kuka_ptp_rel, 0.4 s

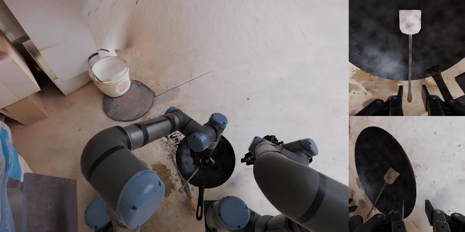R joints -123 -92 -139 -56 124 -28, 259 -398 156, 10 59 -80, -15 -79 -60, 40. L joints -132 -107 -108 -76 89 -2, 240 -147 169, -28 23 -93, -64 -77 0, 34. Camera -116 -47 1144, 56 2 -83, 0 -100 -2

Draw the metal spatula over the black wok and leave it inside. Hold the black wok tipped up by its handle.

R: PTP_REL {A1 0.01, A2 -0.01, A3 0.00, A4 0.06, A5 0.00, A6 0.02}
R: GRIP(39.7)
L: PTP_REL {A1 0.00, A2 0.18, A3 0.13, A4 -0.24, A5 0.00, A6 0.01}
L: GRIP(33.7)
